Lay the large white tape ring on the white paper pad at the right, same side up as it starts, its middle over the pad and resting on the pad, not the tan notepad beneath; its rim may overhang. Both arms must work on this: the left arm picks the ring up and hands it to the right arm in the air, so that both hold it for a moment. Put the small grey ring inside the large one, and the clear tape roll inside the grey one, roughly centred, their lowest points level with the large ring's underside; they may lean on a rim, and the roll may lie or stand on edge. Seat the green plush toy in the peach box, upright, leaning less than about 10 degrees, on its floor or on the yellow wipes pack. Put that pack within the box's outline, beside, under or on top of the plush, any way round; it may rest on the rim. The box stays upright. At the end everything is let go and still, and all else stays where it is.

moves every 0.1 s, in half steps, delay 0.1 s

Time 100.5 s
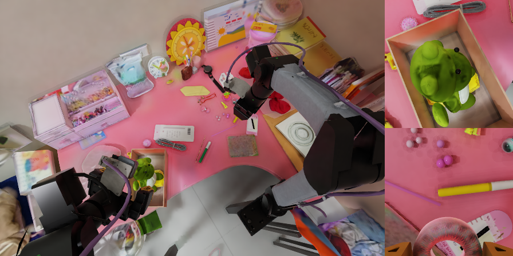C566 R546654334489599509567501574039 L458632271524579556593499462092

R573488465495506496500
R585490461494508495500
R568488465495506498500
R565488463495506498500
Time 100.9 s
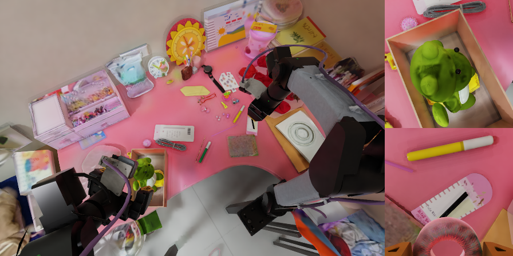C566 R558653332491599509572500569039 L458632271524579556593499462092

R570490461495506498500
R582490458493508497500
R564490460493506497500
R561490462493504497500
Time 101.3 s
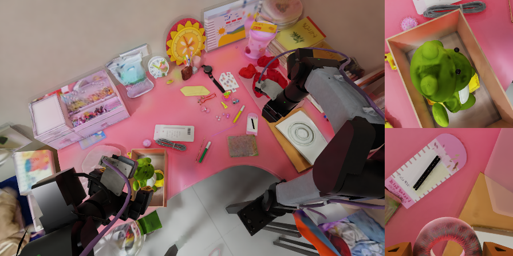C566 R571653330493599508577500564039 L458632271524579556593499462092

R565488461493506497500
R579488461495508498500
R561488466495506498500
R559488471495504498500
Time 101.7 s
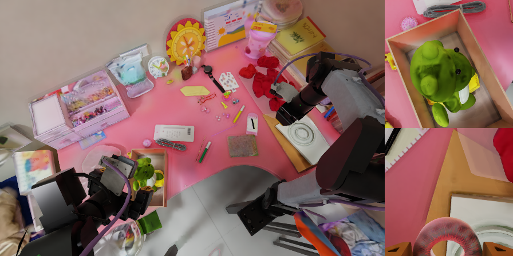C566 R582653326495600506581500559039 L458632271524579556593499462092

R558486473495504498500
R563486478495506498500
R561490477494508499500
R537494481493502501500
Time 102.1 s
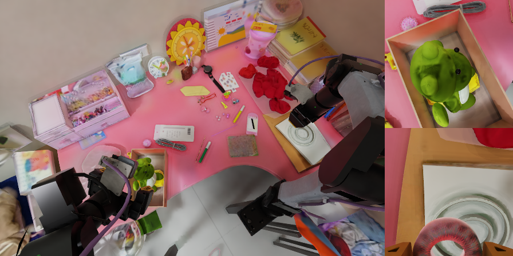C566 R592652325498600507584498555039 L458632271524579556593499462092

R526496481493500501500
R523494482493500501500
R525494483493502501500
R525494483493502501500
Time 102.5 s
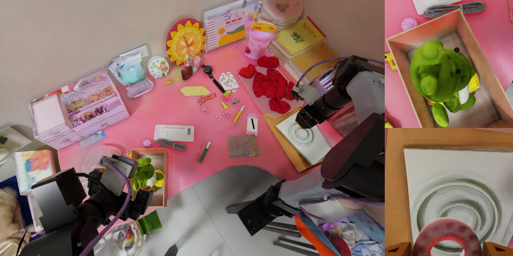C566 R596652324498600506584499554039 L458632271524579556593499462092

R521494483493502501500
R519494482493500501500
R518494484493500501500
R518494484493502501500
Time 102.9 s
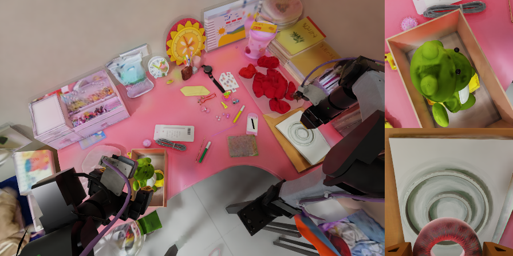C566 R600652323499600505585499552039 L458632271524579556593499462092

R512494483495502502500
R507494485
R502494486
R499494487
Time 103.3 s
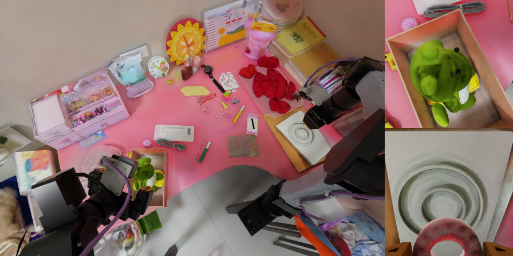C566 R601652323499600505586499552039 L458632271524579556593499462092

R499494487
R499494487
R500494489
R501494494
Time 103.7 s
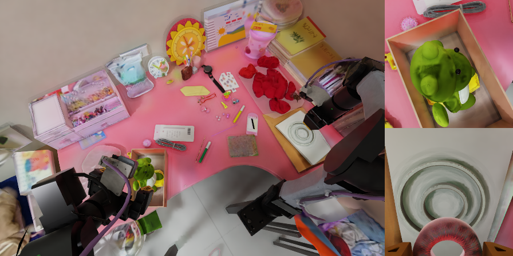C566 R601652322498600503586500552039 L458632271524579556593499462092

R500498496
hold
hold
hold
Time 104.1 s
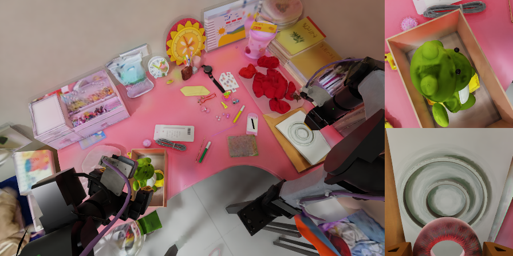C566 R601652321498600503586501552039 L458632271524579556593499462092

hold
R502522496
R502544495
R501566492
R503574493
R506568501
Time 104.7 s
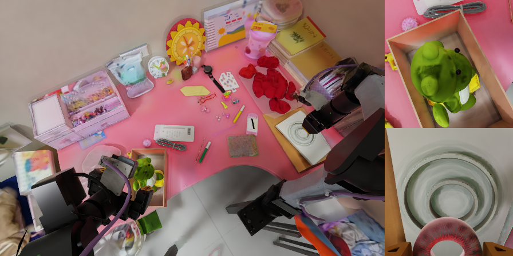C566 R601658319496600500586503551039 L458632272524579556593499462092

R509546509506498496500
R509538510507498494500
R507536510506498496500
R505538504
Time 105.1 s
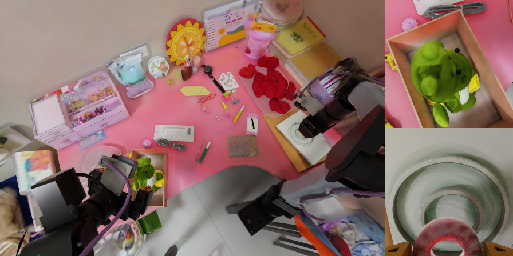C566 R601663319497600501585502552039 L458632272524579556593499462092

R503536503
R502534505
R499528508
R495524511
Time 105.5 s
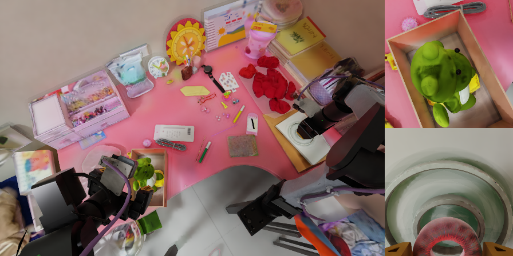C566 R602667319497600501585501552039 L458632272524579556593499462093

R493518510506500501500
R491516509507500503500
R493516506513502506500
R491516505517500510500
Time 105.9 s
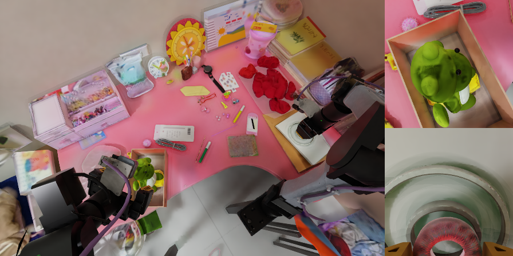C566 R602668320498600502585500552039 L458632272524579556593499462093

R491514505521500512500
R491512505523500512500
R490512507518498508500
R490512507513498506500
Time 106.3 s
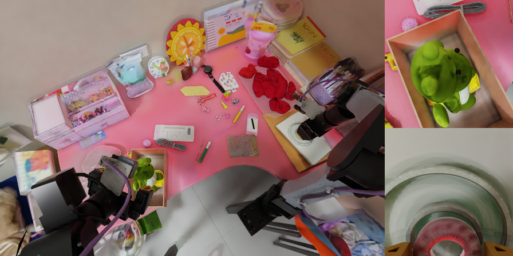C566 R602668320493599509586501552039 L458632272524579556593499462093

R490512507510498502500
R490512507509500504500
R489512504509500504500
R491510505507500503500
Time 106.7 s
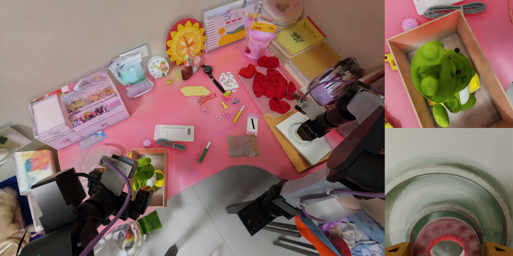C566 R602668320493599511586501552039 L458632272524579556593499462093

R491510505505498502500
R491510505
R491510505
R491510505
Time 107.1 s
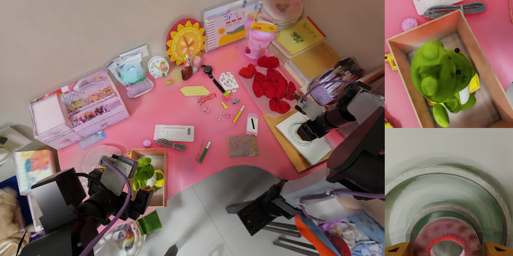C566 R602668320493599512585500552039 L458632272524579556593499462093

R491510505
R491510505
R491510505
R491508505
R491506505
R491502505
R491500505
R492498503
R493496506
R493496506
R493496506
R493496506
R493496506
R495496506
R495496506
R495496506
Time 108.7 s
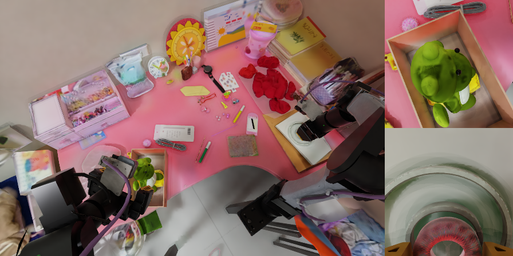C566 R602668320493599512585500552039 L458632272524579556593499462093

R496496505
R497496503
hold
hold
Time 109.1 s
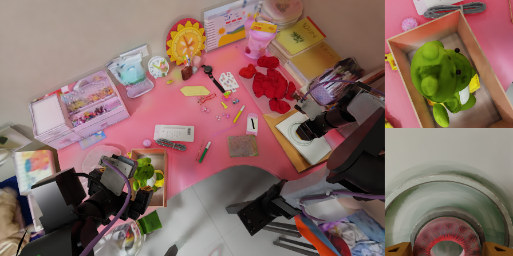C566 R601668320490599514585501552039 L458632272524579556593499462093

R504498500
R504498500
R504498500
R503498499
R503498499
R503498497
R503498497
R503500497
hold
R503506499
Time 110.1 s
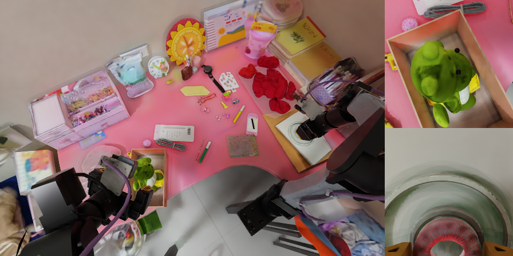C566 R601668320491599514585500552039 L458632272524579556593499462093

R503506499
R503508499
R501510498
R500510500
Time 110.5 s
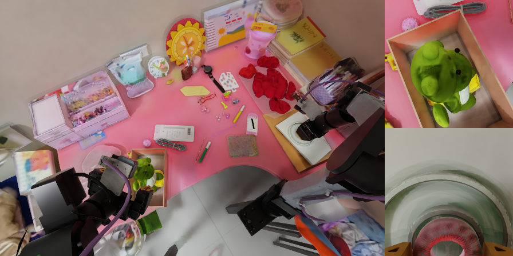C566 R602668320492599514585500552039 L458632272524579556593499462093

R500510500
R501510498
R499510497
R499510497
R499510497
R499510497
R499510497
R499510497
R499510497
R499510497
R499510497
R499508497
R499508497
R499510497
R499510497497502501514
R499508497497502501513
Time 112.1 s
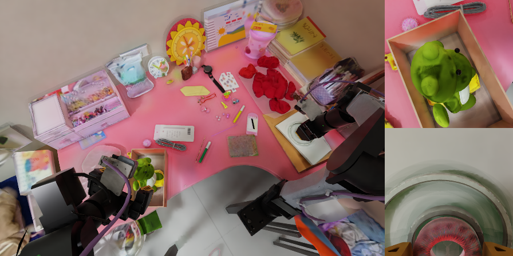C566 R602669320492599515585499552043 L458632272524579556593499462093

R501506498499500502508
hold
hold
hold
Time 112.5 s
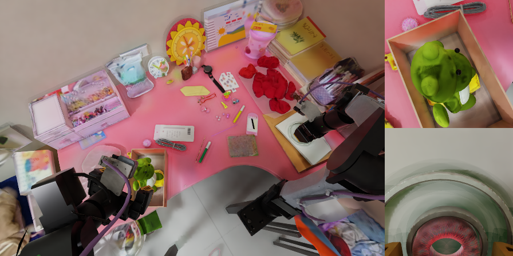C566 R602670320492599514585499552051 L458632272524579556593499462093

R498484504
R498470504
R498442504
R498418504
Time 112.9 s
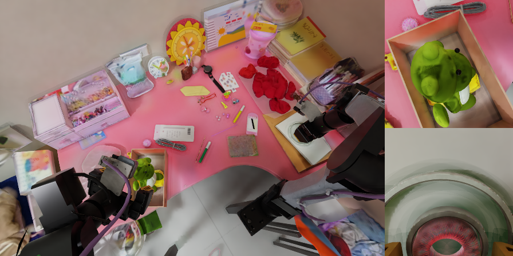C566 R602669320492599514585500552051 L458632272524579556593499462093

R496406500
R492400494
R488422488
R486446487
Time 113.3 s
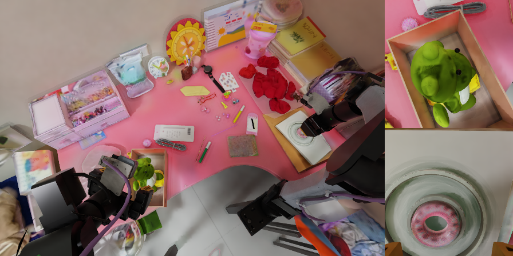C566 R603658322493599515585499552051 L458632272524579556593499462093

R487468485
R490474489
R492472494
R493472497
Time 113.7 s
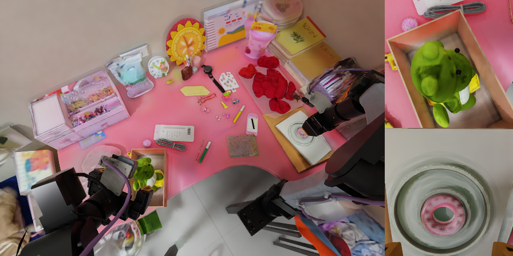C566 R602657320491599512585501552051 L458632272524579556593499462093

R496474500
R497480501
R497492501
hold
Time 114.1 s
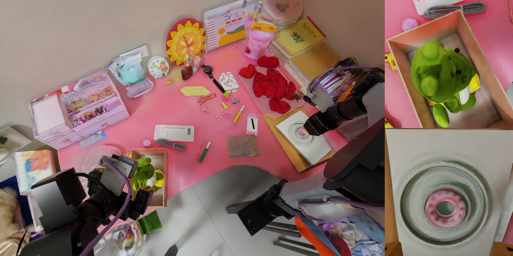C566 R602654320492599514585500552051 L458632272524579556593499462093

hold
hold
hold
hold
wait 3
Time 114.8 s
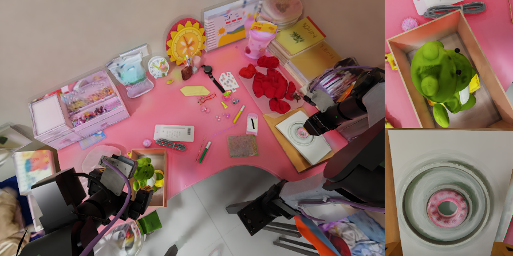C566 R601654320491599514585500552051 L458632272524579556593499462093

hold
hold
hold
hold
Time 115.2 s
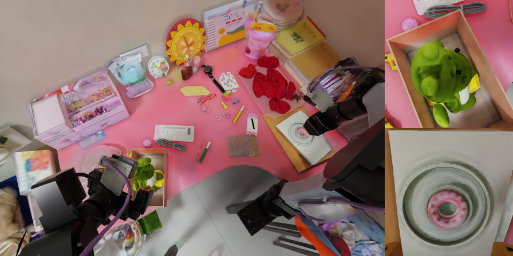C566 R601654320491599514585500552051 L458632272524579556593499462093

hold
hold
hold
hold
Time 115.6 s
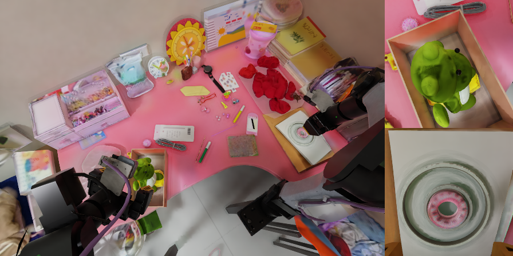C566 R601654320491599514585500552051 L458632272524579556593499462093

done
